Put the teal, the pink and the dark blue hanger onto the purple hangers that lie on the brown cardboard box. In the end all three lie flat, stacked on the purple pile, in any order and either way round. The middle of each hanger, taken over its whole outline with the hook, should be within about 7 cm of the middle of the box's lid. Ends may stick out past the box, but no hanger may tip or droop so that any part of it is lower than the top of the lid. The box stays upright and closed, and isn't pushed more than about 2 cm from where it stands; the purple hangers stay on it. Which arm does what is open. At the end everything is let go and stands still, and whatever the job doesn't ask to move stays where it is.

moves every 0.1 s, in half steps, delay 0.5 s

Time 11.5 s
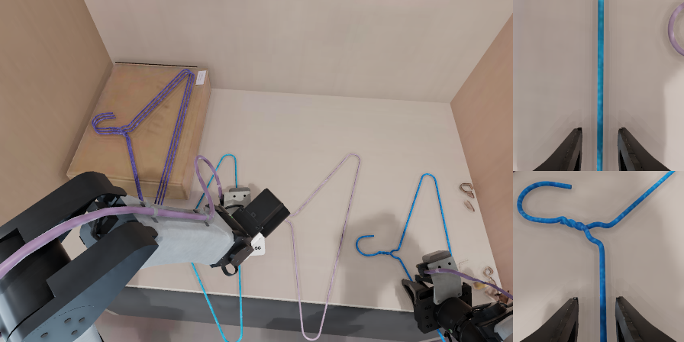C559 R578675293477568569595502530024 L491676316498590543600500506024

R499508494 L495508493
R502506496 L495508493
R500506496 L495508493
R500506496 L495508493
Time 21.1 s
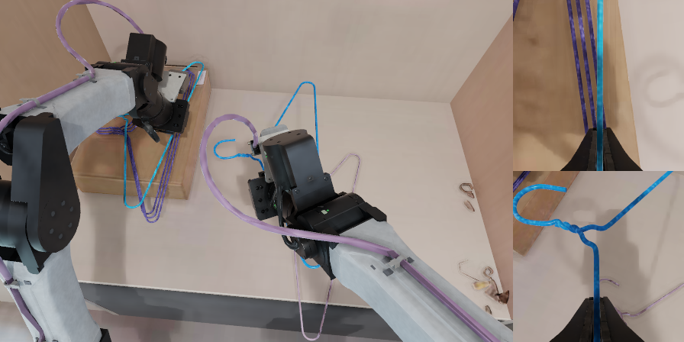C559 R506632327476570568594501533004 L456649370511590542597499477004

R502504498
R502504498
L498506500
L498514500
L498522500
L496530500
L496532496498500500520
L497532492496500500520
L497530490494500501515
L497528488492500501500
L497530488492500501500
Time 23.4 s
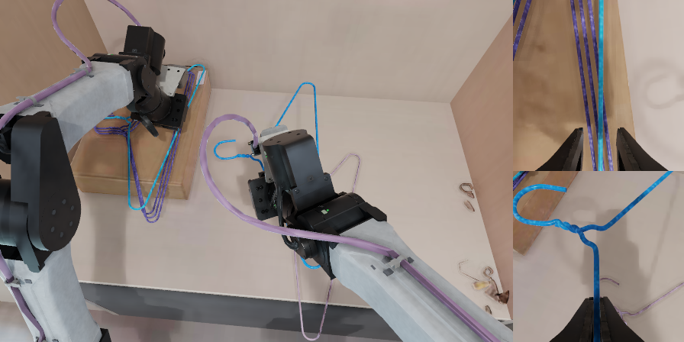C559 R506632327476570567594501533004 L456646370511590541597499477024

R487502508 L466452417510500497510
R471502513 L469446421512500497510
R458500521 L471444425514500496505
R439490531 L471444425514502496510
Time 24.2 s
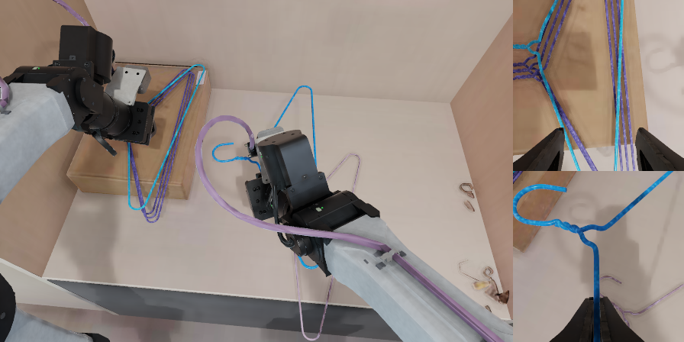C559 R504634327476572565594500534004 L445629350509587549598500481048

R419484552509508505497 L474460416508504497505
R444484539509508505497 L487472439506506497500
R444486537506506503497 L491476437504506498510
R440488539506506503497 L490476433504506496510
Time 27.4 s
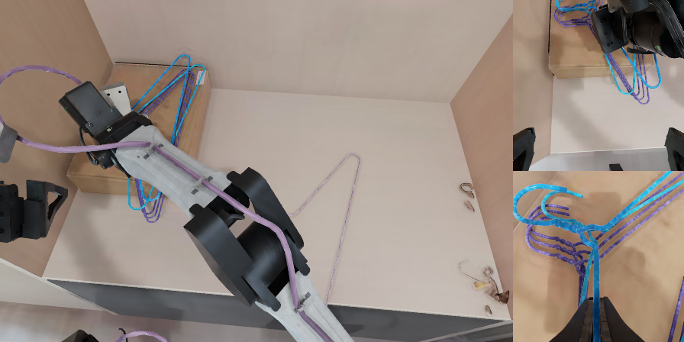C559 R434643361475569568594500534004 L423605305511574567599499485089

R498520498
R498518500
R498518498
R498518498
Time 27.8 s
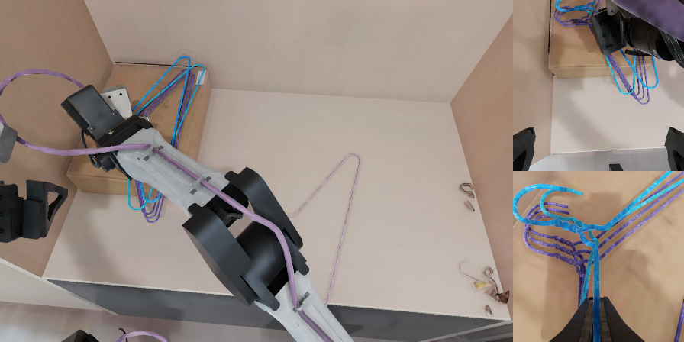C559 R434645361475569568594500534004 L423605305511574567599499485089

R500514498
R500506500
hold
R502496502
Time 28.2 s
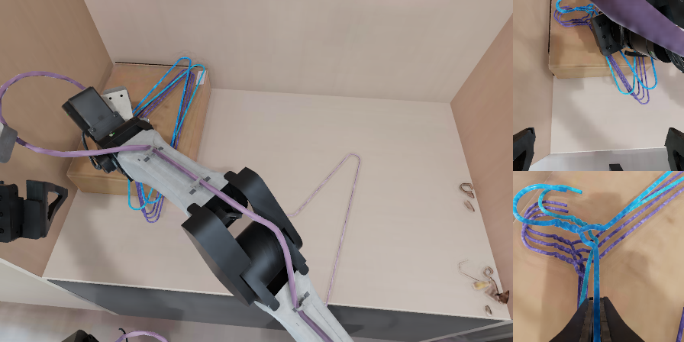C559 R433646361475569568594500534004 L423605305511574567599499485089

hold
hold
hold
R500504502
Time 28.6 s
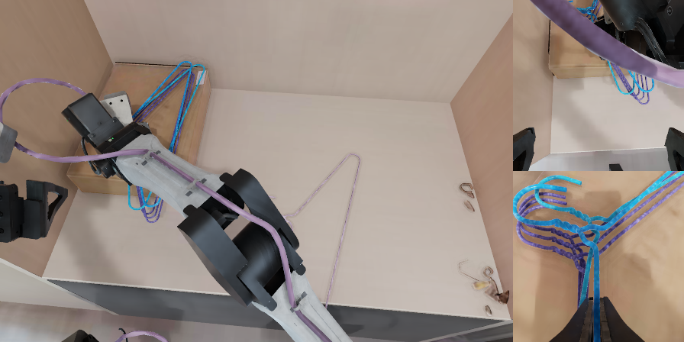C559 R433648361476569569594499533004 L423605305511574567599499485089

R500512502
R500518502
R500524502
R498520504500500500520
R498514504500500500520
R500508502498500500515
R502508500
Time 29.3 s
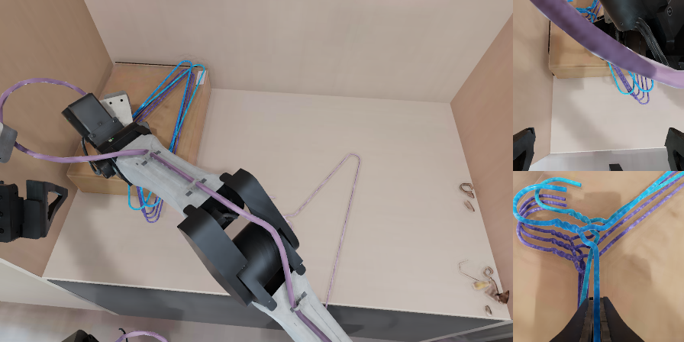C559 R433648361476568569594500533004 L423605305511574567599499485089

R502508500
R502508500
R502492500
R502474500
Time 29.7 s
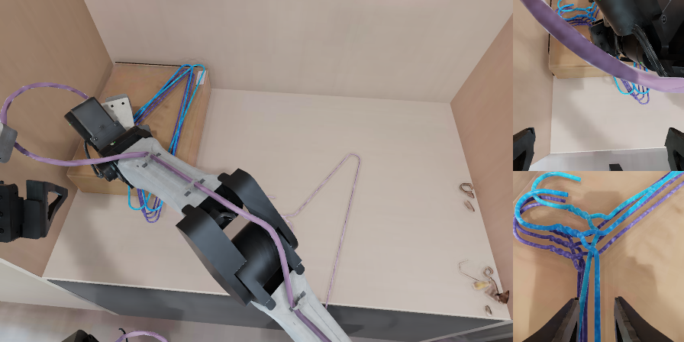C559 R433650361476568569594500533022 L423605305511574567599499485089

R504434498
R506398497
R534412482500504500500
R565440468498510498500
R589464455496514496500
R588454464502516504500
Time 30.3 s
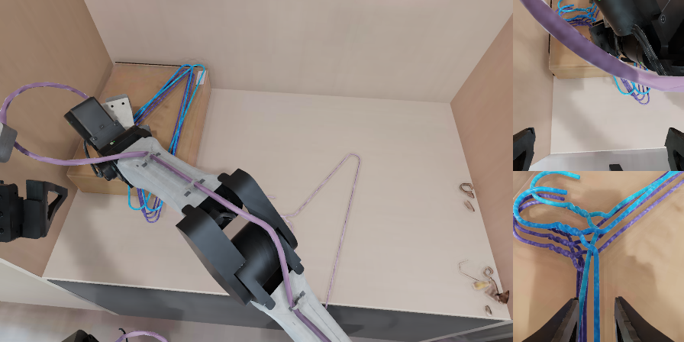C559 R433649361477569569595499533022 L423605305511574567599499485089

R581442472509518509500
R582444478514518513500
R560444493514516513500
R561452491514516513500
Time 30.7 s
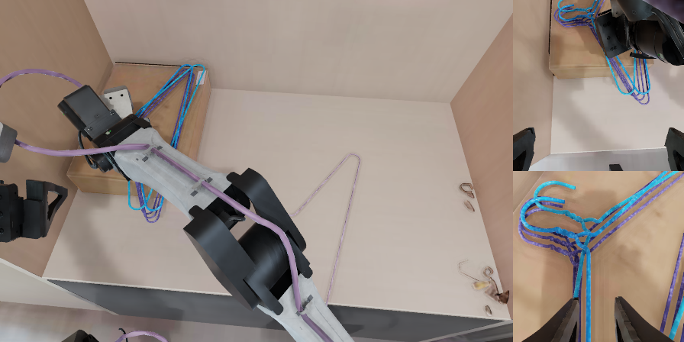C559 R438644357480572567595497531022 L423605305511574567599499485089

R563456489512516513500
R582464476509516509500
R563456487511514509500
R563454489511516511500
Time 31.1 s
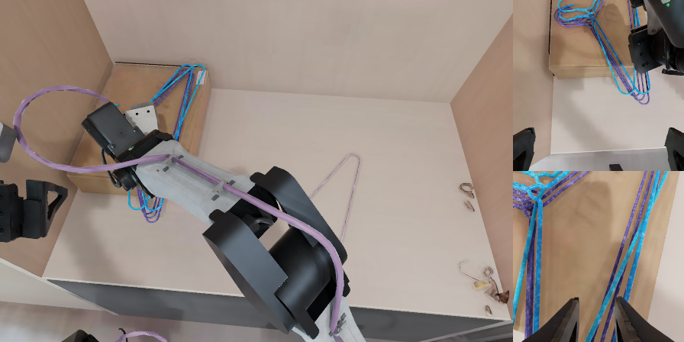C559 R451646350486574566597495525022 L423605305511574567599499485089

R565460484511516511500
R582470474509516509500
R567468484509514507500
R563466485511514507500
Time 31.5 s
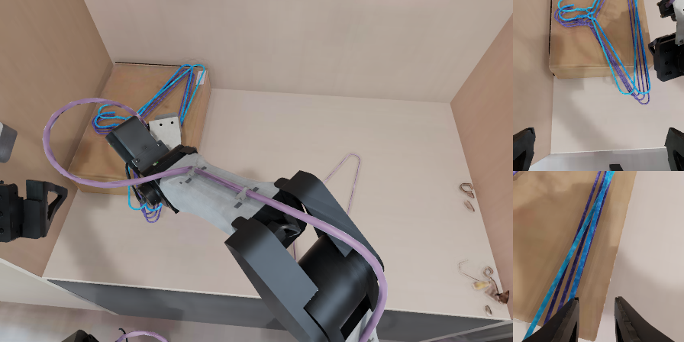C559 R462648345491574567598496518022 L423605305511574567599499485089

R564468482511516509500
R581476472509518507500
R566472482509516507500
R565472484511514507500
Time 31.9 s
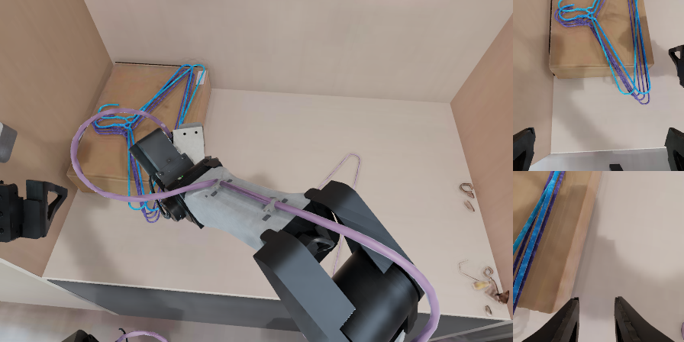C559 R472648341495573568599496512022 L423605305511574567599499485089

R568478480511514507500
R583484472509516505500
R566480482509514505500
R563478485509514505500
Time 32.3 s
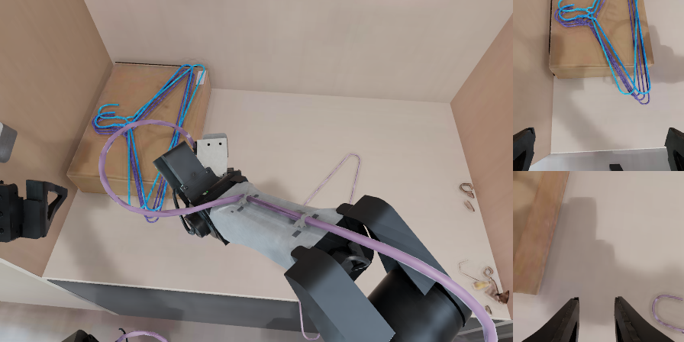C559 R483650336499573568600497505022 L423605305511574567599499485089

R564482480509514505500
R581488470507516505500
R566486478506514503500
R564486478508514503500
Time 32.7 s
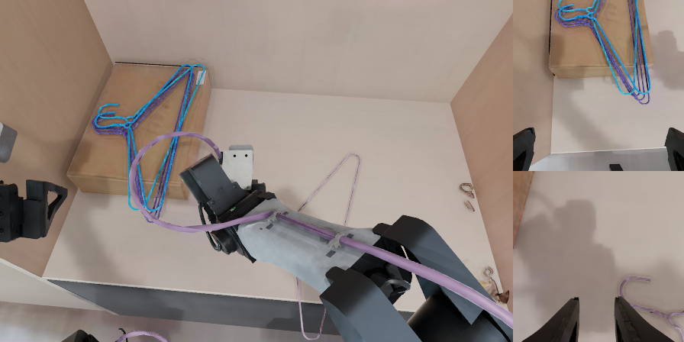C559 R494651331503573569600497499022 L423605305511574567599499485089

R566490478508514503500
R583496468506516503500
R568490478506514503500
R562488479506512503500
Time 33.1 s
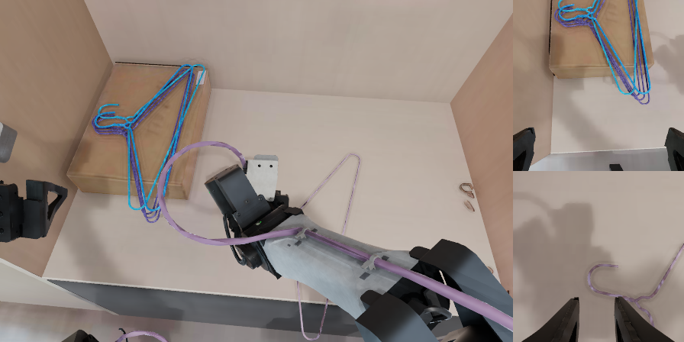C559 R505653327507572569600497492022 L423605305511574567599499485089

R564492476506512503500
R577500467504512502500
R561498475504508502500
R554498476504506502500
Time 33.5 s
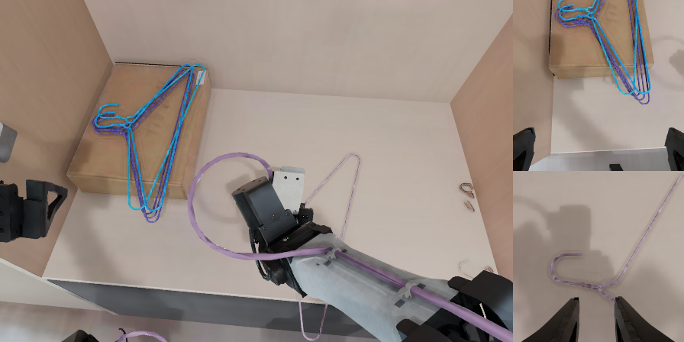C559 R516654322513572568599497484022 L423605305511574567599499485089

R548498478504504504500
R550502476502504504500
R542500479502502502500
R530498484
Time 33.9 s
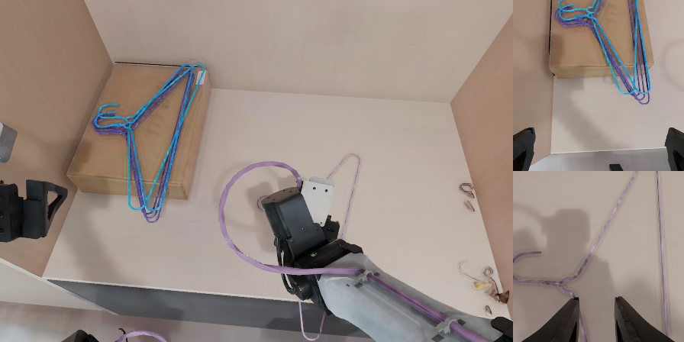C559 R528656318519571567597498475022 L423605305511574567599499485089

R523498487502498502500
R519496490
R513496492
R513496492504496502500
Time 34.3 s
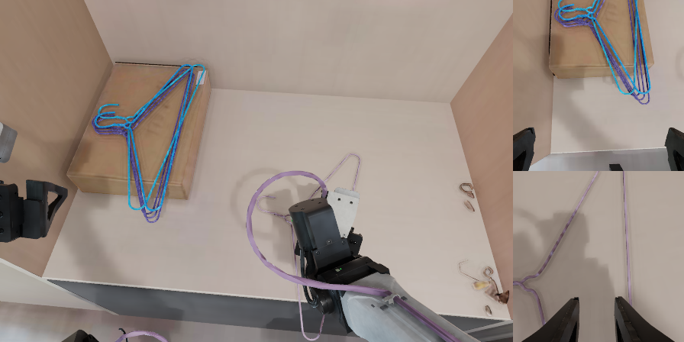C559 R537657314523571566595499469022 L423605305511574567599499485089

R511496493
R511496493502498502500
R509494495
R506494497
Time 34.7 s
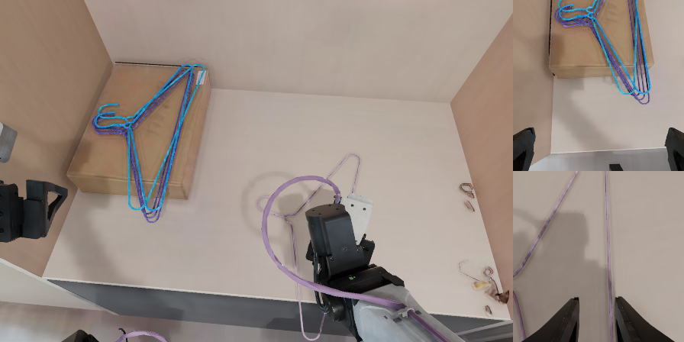C559 R542658311524572565594499466022 L423605305511574567599499485089

R502494496
R498494496502494502500
R496494498504494502500
R498494498
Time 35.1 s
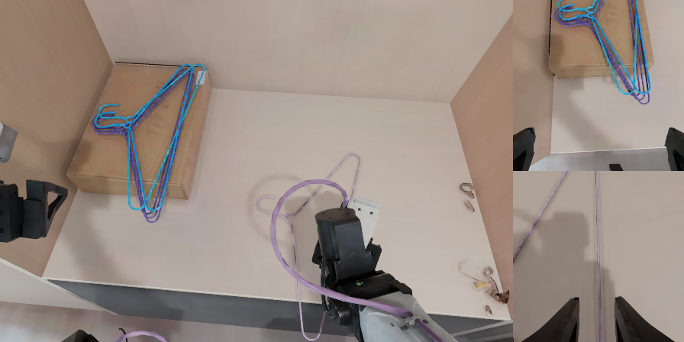C559 R545659310525571565594499465022 L423605305511574567599499485089

R498494498
R498492500
R496496500
hold
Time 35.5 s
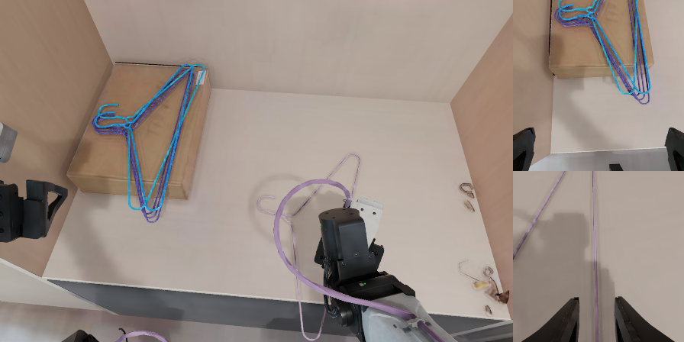C559 R545658310525571565594499465022 L423605305511574567599499485089

hold
hold
hold
hold
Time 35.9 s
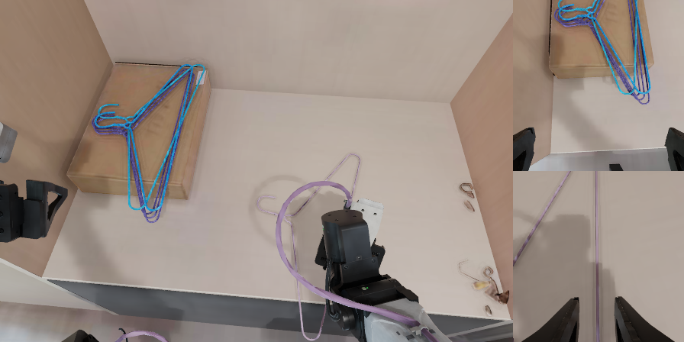C559 R545658310524570567594500467022 L423605305511574567599499485089

R500524500
R502550500
R502548500
R499542506
R496524519508500501500
R498530516508500501500
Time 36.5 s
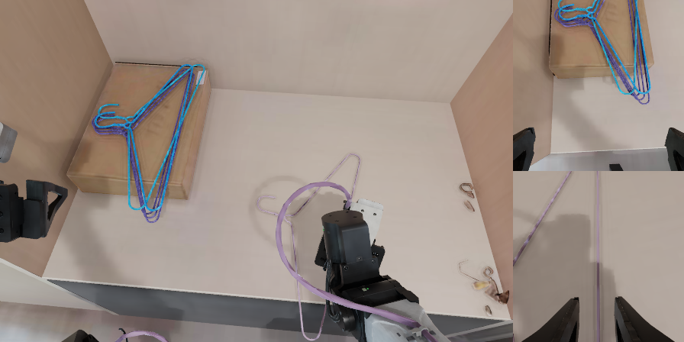C559 R545658310523570567594500467022 L423605305511574567599499485089

R497518512506500501500
R498512514508500501500
R498508516508500501500
R499518508
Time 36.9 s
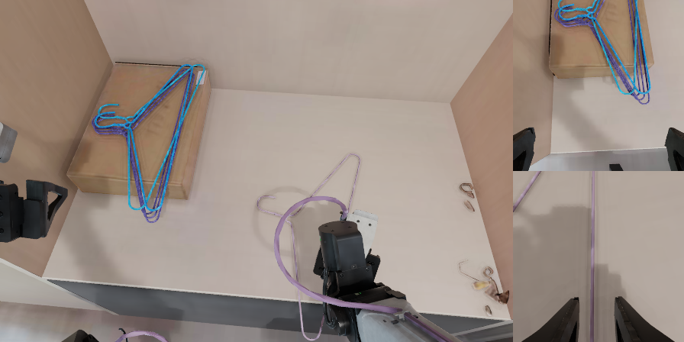C559 R545667308524573564594498467022 L423605305511574567599499485089

R500514504
R499510506
R499510508
R500518504
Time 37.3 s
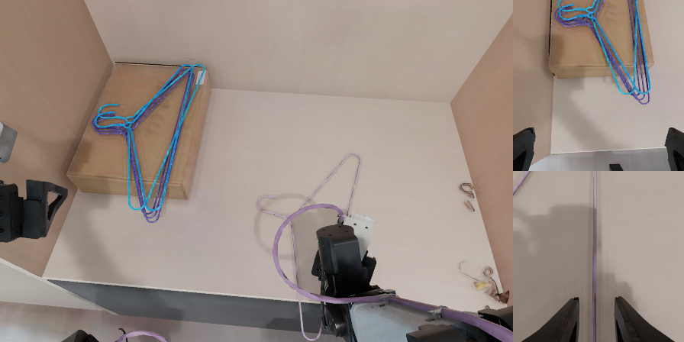C559 R545671309523572566595499467022 L423605305511574567599499485089

R502520502
R500512502
R500506504
R500506498
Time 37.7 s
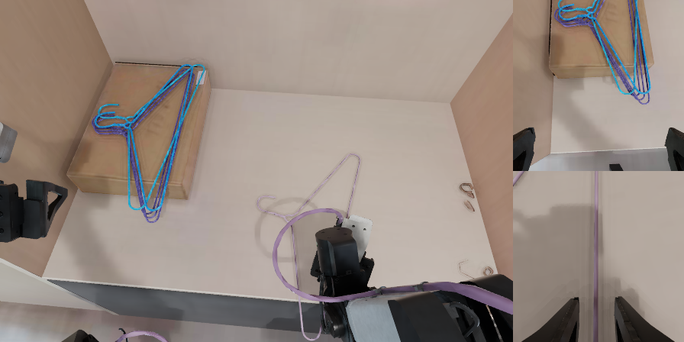C559 R545673309523571566595499467022 L423605305511574567599499485089

R502506498
R502506496
R502508496
R502508496
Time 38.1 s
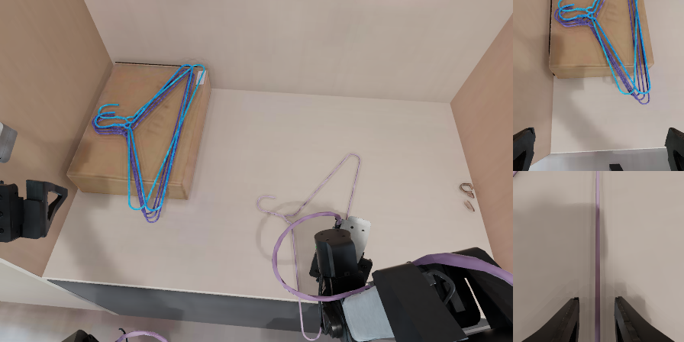C559 R545675310523570567595500467022 L423605305511574567599499485089

R502506496
R502506496
R501506494
R501506494
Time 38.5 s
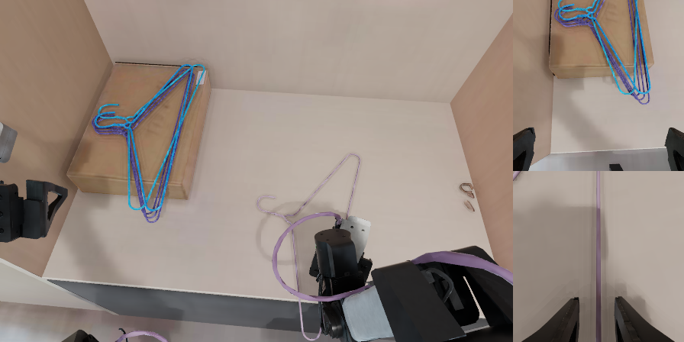C559 R545675310523570567595500467022 L423605305511574567599499485089

R501506494
R501506494
R501506494
R503506494498502500477
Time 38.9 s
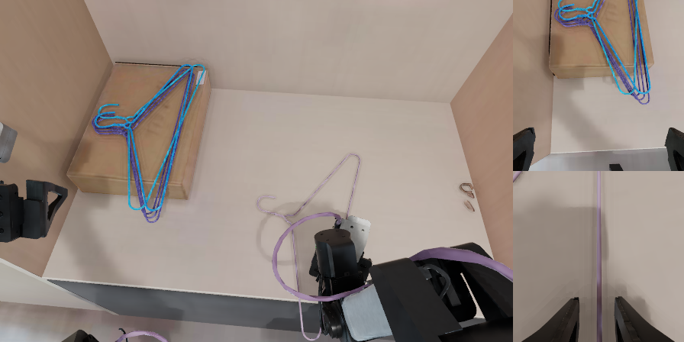C559 R545675310523570568595500467022 L423605305511574567599499485089

R504504496498502500477
R503506494496502500492
R501506494
R501504494
R501504494
R502480496
R502456496
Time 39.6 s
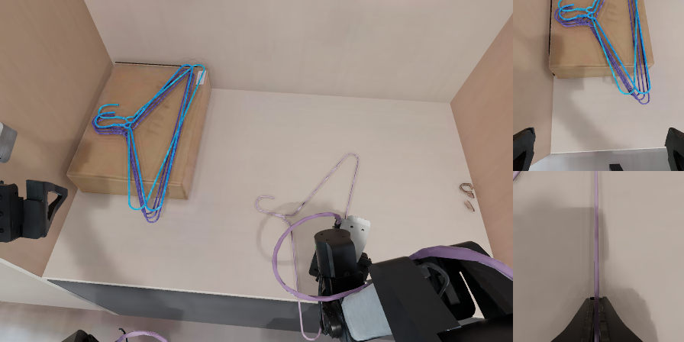C559 R545675310523570568595501467003 L423605305511574567599499485089

R492428503
R484410514
R452398540506498501498
R427398551506496499498
R410402559
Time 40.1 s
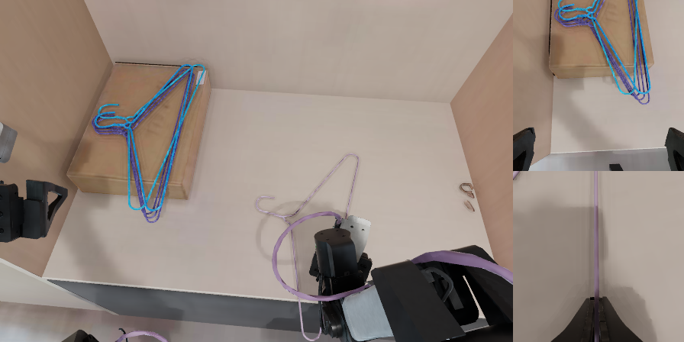C559 R545675310523571567594500467003 L423605305511574567599499485089

R409398565508502501498
R409398567508504501498
R409396567510504501498
R405396569512504503498
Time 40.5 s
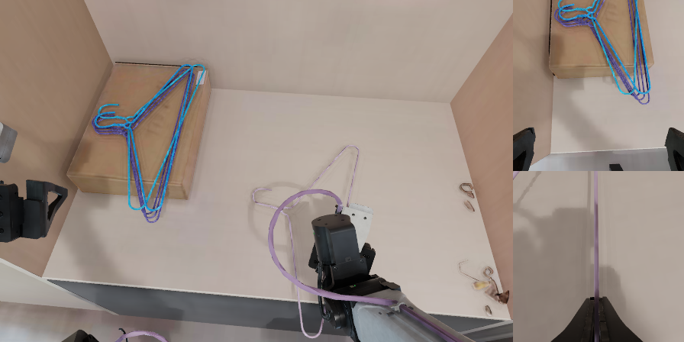C559 R541663311522572565595499469003 L423605305511574567599499485089

R403398570512504503498
R411414565512504503498
R418430560512504503498
R426442555512502503498
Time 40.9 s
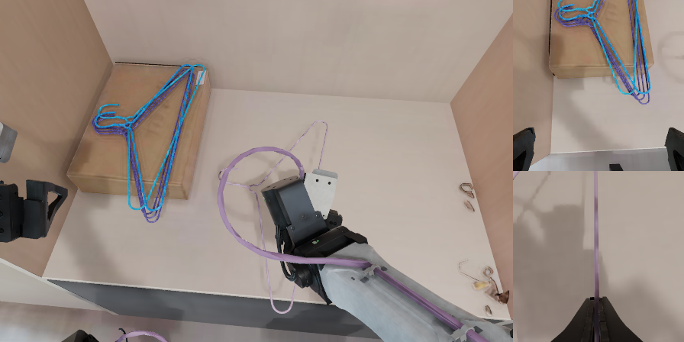C559 R525650320520574565597497474003 L423605305511574567599499485089

R445452543513502505498
R439456547515502506498
R430458552517502506498
R413458563519500506498
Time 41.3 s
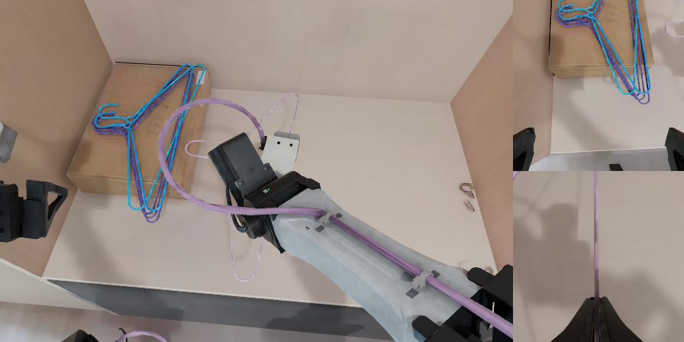C559 R509638330519574565597496476003 L423605305511574567599499485089

R428460553519500508498
R430464552519500508498
R428466555517500508498
R411468565519498508498
